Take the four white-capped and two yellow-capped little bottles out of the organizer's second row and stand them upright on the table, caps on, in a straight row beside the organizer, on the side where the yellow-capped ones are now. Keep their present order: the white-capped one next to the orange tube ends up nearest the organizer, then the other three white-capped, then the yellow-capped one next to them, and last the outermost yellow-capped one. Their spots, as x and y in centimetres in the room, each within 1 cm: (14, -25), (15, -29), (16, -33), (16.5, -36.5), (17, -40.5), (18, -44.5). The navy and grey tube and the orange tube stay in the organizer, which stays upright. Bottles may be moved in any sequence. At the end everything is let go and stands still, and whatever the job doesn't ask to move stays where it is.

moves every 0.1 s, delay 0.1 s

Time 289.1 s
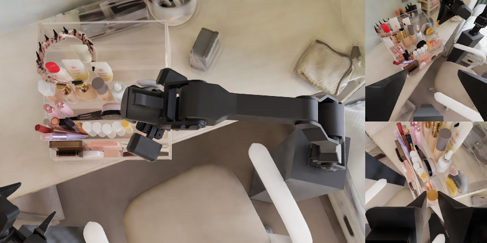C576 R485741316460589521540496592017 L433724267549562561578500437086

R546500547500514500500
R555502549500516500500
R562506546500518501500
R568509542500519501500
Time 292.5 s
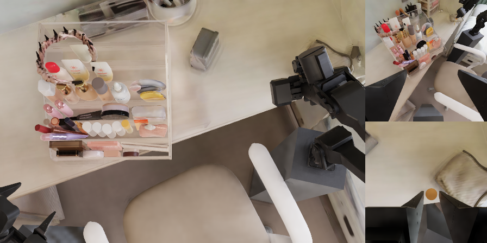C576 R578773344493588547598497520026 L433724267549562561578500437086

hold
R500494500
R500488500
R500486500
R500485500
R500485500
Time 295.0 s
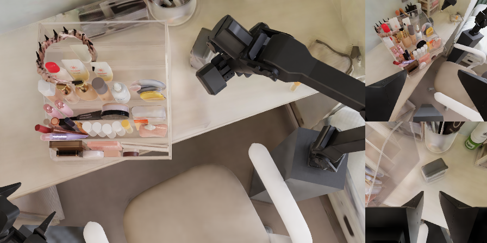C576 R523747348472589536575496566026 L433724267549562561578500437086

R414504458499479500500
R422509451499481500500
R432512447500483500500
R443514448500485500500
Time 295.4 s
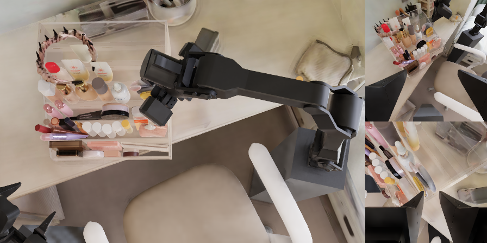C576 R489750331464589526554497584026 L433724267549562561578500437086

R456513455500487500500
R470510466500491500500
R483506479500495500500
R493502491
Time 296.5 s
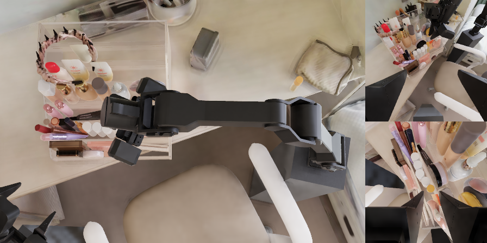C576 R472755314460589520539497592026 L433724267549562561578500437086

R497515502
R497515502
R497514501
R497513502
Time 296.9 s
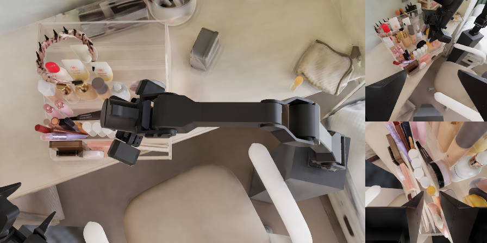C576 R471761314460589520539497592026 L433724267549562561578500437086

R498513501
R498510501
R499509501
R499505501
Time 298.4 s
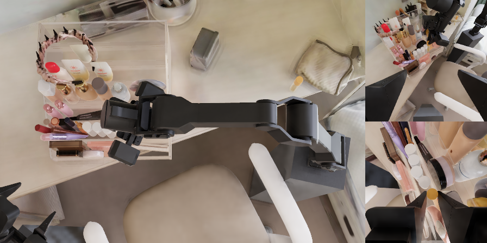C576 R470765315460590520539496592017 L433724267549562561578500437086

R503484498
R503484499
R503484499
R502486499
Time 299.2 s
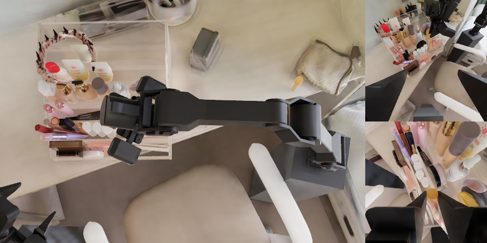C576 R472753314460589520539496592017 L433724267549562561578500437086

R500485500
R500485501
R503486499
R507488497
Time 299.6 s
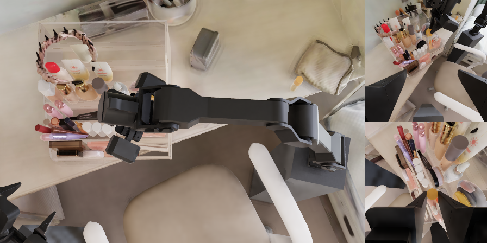C576 R472747314460589520539496592017 L433724267549562561578500437086

R509489497
R509487497
R509488497
R509488496
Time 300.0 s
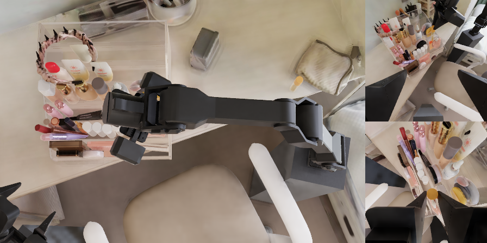C576 R475743313460589520539496592017 L433724267549562561578500437086

R508487496
R507489497
R504494499
R501498500
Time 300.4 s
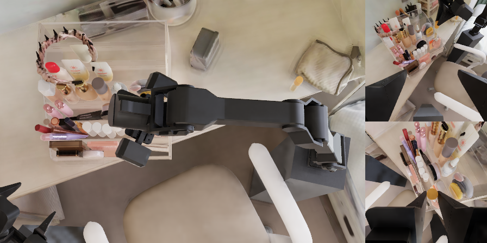C576 R478738311460589520538496592017 L433724267549562561578500437086

hold
hold
R502499502
R506500508499503500500
R514500515499507500500
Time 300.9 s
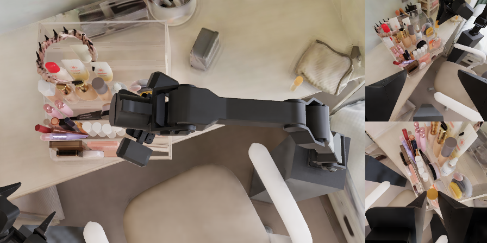C576 R479738311460589520539496592017 L433724267549562561578500437086

R521501521500510499500
R529502526500513499500
R536503530500516500500
R543506532499518500500
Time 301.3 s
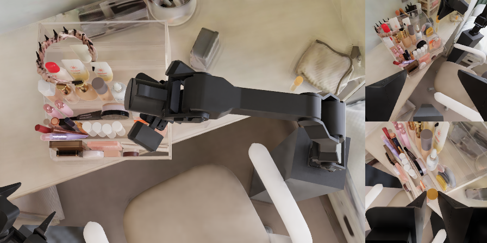C576 R489739320464590526553496585017 L433724267549562561578500437086

R548509532500520500500
R554512531500521500500
R558516529500522500500
R561519525500523500500
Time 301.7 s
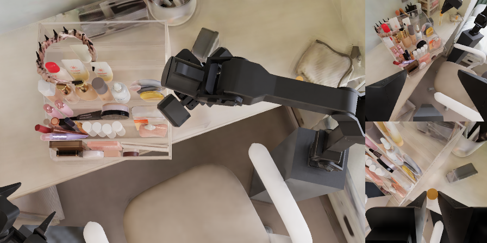C576 R510742333473590535574497567017 L433724267549562561578500437086

R563522521500523500500
R563525516500523500500
R562528512501523500500
R559529508501522501500
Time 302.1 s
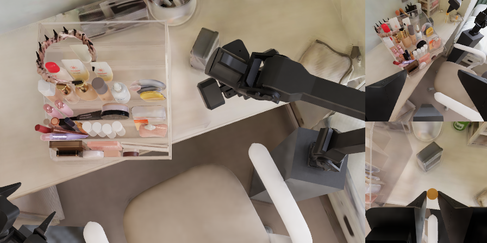C576 R535751340485590542592496540017 L433724267549562561578500437086

R555530504501520501500
R550529501501518500500
R544526500502516500500
R537524498501514500500
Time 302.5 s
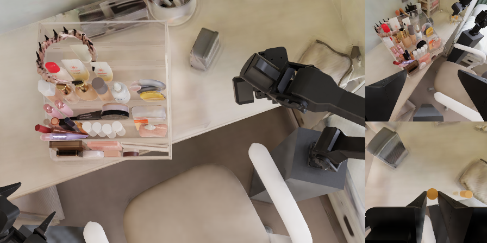C576 R557762341497589546599496513017 L433724267549562561578500437086

R529521497501512501500
R521516497501508501500
R512509498501505500500
R504503500
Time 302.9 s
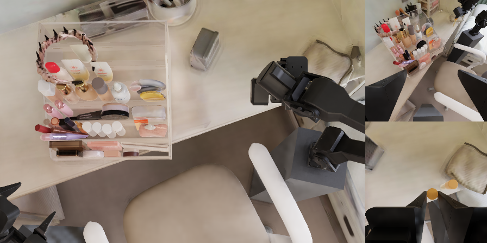C576 R568770340503588547600497498017 L433724267549562561578500437086

hold
hold
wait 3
R501503500
R501505500
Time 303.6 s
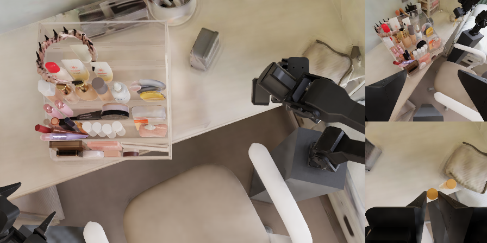C576 R569770340504588548600497497017 L433724267549562561578500437086

R500507500
R500507500
R500505500
R499504500
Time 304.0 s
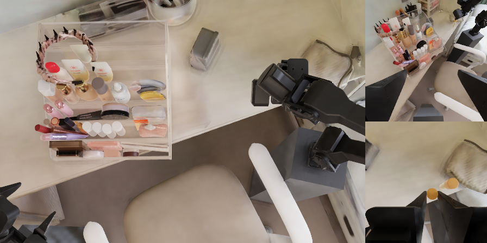C576 R569773340504588548600497497017 L433724267549562561578500437086

R499502500499499500514
R501502499499500500513
R501501499499500500508
hold
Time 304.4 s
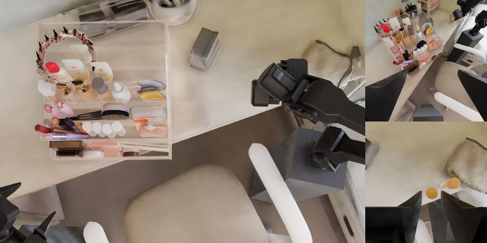C576 R569773340503588547600497498031 L433724267549562561578500437086

hold
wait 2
R500494500
R499488500
R500485500
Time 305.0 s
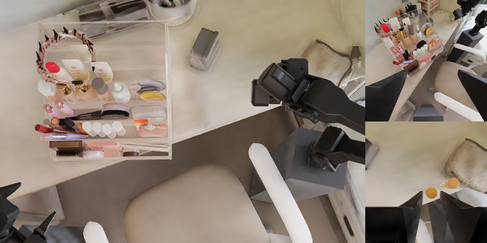C576 R569772340504588547600497497029 L433724267549562561578500437086

R500485500
R500489500
R500489499
R500487499
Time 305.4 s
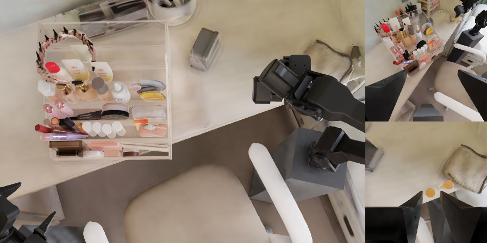C576 R569767340503588547600497498029 L433724267549562561578500437086

R500485500
R500486500
R499490500
R500496500
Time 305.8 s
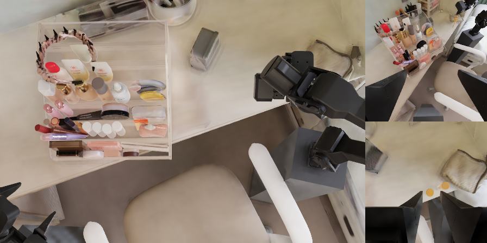C576 R569761340503588547600497498029 L433724267549562561578500437086

hold
hold
hold
R496499501500499500500
R485494504501494500500
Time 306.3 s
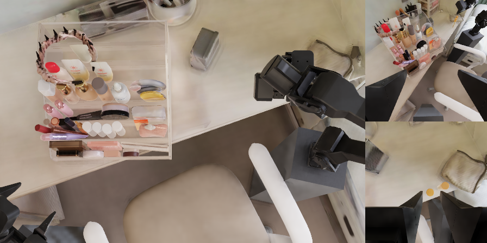C576 R568760340503588547600497498029 L433724267549562561578500437086

R468489506502488500500
R451484508503482500500
R436482507503478500500
R423482504504474500500
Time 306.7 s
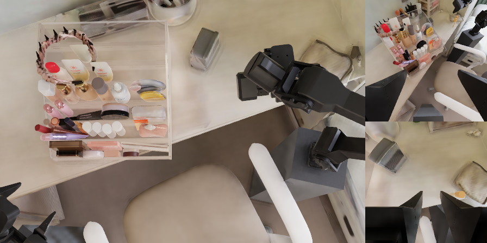C576 R554756342495587549599497516029 L433724267549562561578500437086

R411484496505472500500
R404488487505470500500
R400493477506469500500
R402498468506470501500
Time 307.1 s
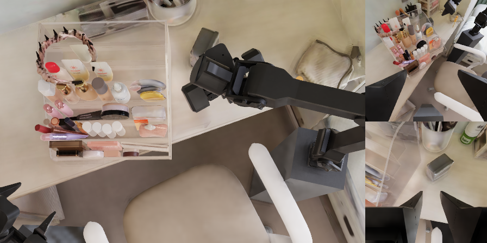C576 R517751340475584549585494553029 L433724267549562561578500437086

R407503459506471502500
R417507454506473502500
R428510453506477501500
R443510457505481501500
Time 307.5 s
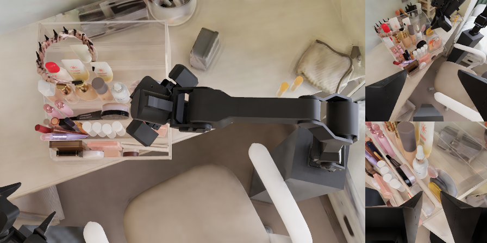C576 R484752327458580542561491579029 L433724267549562561578500437086

R459509465504486501500
R476506480502491501500
R491503491501496501500
R498500499
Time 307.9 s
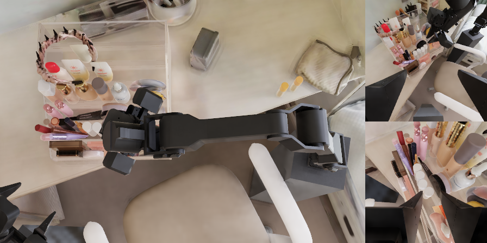C576 R466757312448578536542486590029 L433724267549562561578500437086

hold
hold
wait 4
R499506501
R498512501
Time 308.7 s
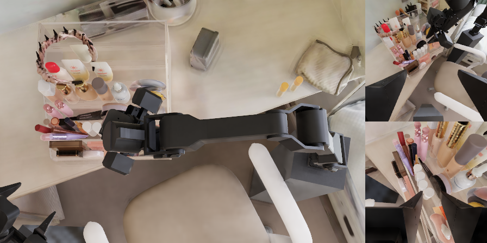C576 R466757312448577536542486590029 L433724267549562561578500437086

R497515502
R497516503
R497513503
R498513502
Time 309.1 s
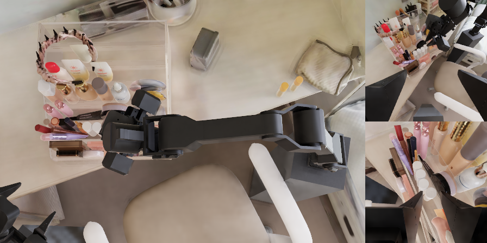C576 R465762313448577536542487590029 L433724267549562561578500437086

R498512502
R498511501
R499509502
R499506502
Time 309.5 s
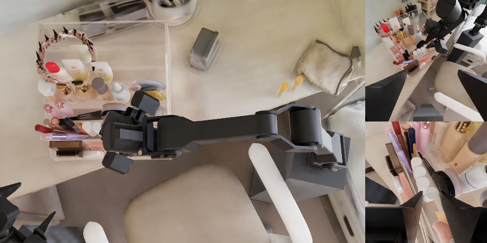C576 R464767314448577536542487590029 L433724267549562561578500437086

R500504501
R500502501500500499487
R500501500500500500487
R500501500500500500495
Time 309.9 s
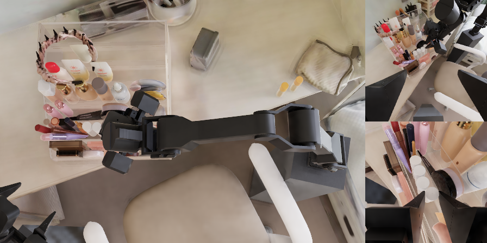C576 R464768314448577536542486590021 L433724267549562561578500437086

hold
hold
R500501500500500500506
R501493499
R502489497
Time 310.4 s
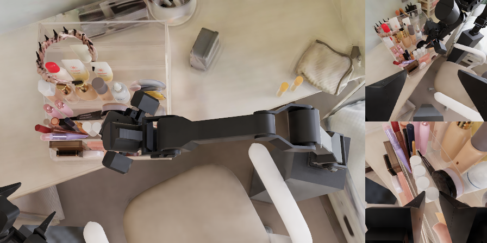C576 R464768314448577536542487590021 L433724267549562561578500437086

R503485497
R502484497
R502485498
R503485497
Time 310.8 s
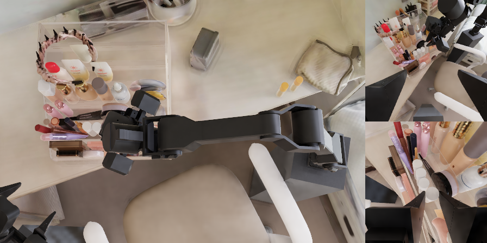C576 R465763313448577536542486590021 L433724267549562561578500437086

R503484497
R502486498
R501486499
R500484500
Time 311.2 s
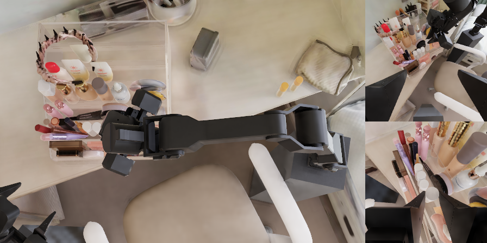C576 R466757312448577536542486590021 L433724267549562561578500437086

R500484500
R500485500
R500484500
R500486500
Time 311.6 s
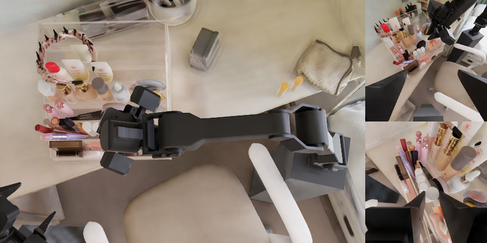C576 R466751312448577536542486590021 L433724267549562561578500437086

R500490498
R500496496
R500498496
R499498496
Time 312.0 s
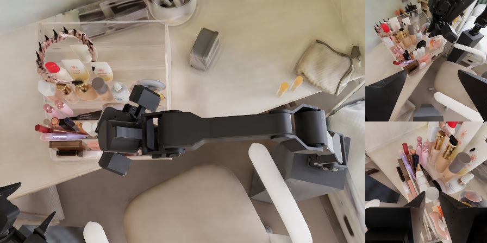C576 R466747311448577536542486590021 L433724267549562561578500437086

R499498496
R500498496
R500497496
R499498496
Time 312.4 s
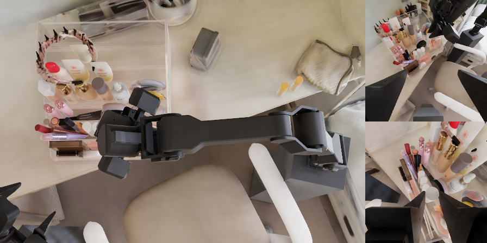C576 R466747309448577536542486590021 L433724267549562561578500437086

R500498496
R500498496
R500498497
R500499496
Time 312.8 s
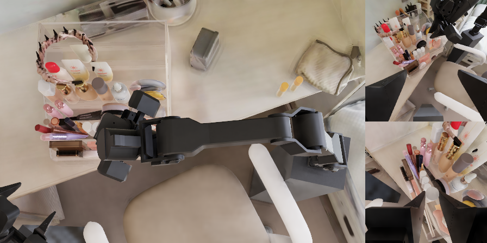C576 R465746307448577536542486590021 L433724267549562561578500437086

R500498497
R500498498
hold
hold
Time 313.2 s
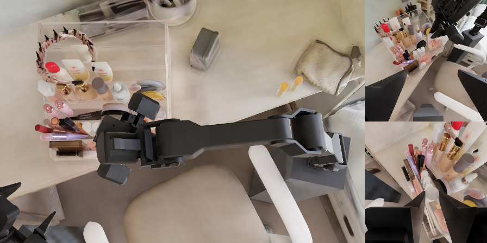C576 R465746306448577536542486590021 L433724267549562561578500437086

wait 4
R501499502
R508496509500501500500
R518494516499503499500
R528491524499505500500
R537491530500507500500
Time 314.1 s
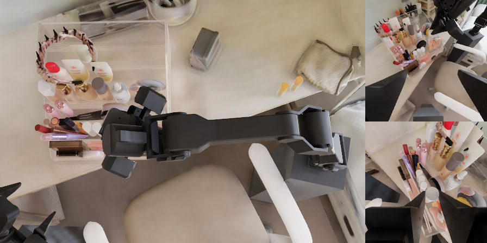C576 R470743311449577538545487588021 L433724267549562561578500437086

R546491533500508500500
R553493534500509500500
R561496534500509500500
R566502532500510500500
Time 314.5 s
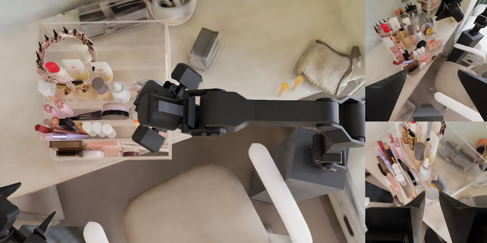C576 R490740324453577543555487583021 L433724267549562561578500437086

R570506529500510500500
R571512524500511500500
R571518519500511500500
R569523514499511500500
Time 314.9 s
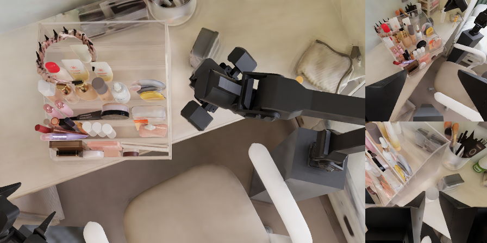C576 R518742335460577550567487574021 L433724267549562561578500437086

R564527510499510499500
R558529506500509500500
R552532502500508500500
R544531501500508500500
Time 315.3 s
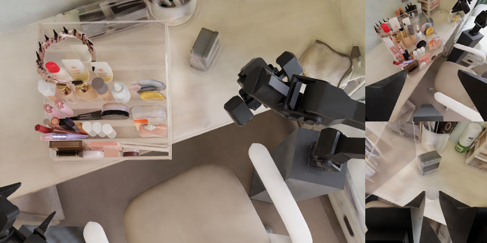C576 R543752338467577555576488563021 L433724267549562561578500437086

R536529500500507500500
R528525499500506500500
R520518499500504500500
R512511499
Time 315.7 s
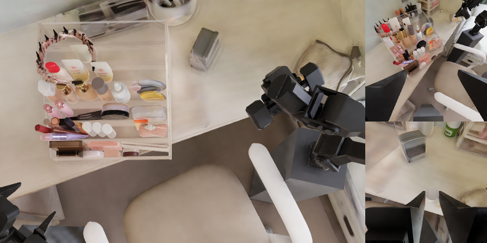C576 R557762338472577558582488556021 L433724267549562561578500437086

R505505499
R501502499
hold
hold
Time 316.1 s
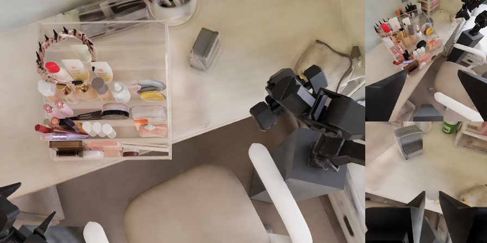C576 R559764338472577558582488555021 L433724267549562561578500437086

hold
R500507500
R500513500
R501515500
R500515500
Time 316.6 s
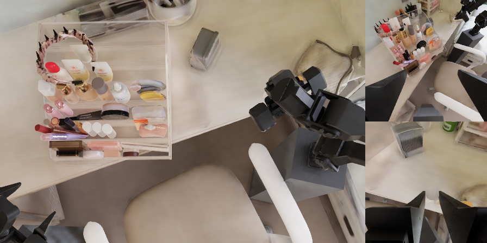C576 R559767338473577558583488555021 L433724267549562561578500437086

R500514500
R500512500
R500509501
R500508500
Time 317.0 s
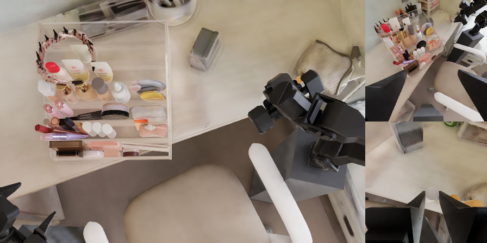C576 R559773338473577558583488555021 L433724267549562561578500437086

R500505500
R500504500
R500503500500500500514
R501502500500501500510
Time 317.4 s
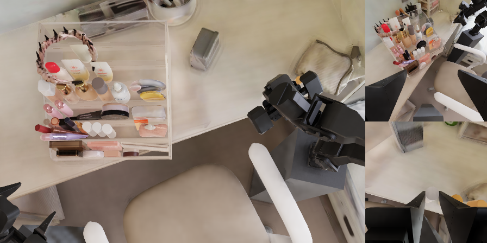C576 R559774338472576558583488555023 L433724267549562561578500437086

hold
hold
hold
hold
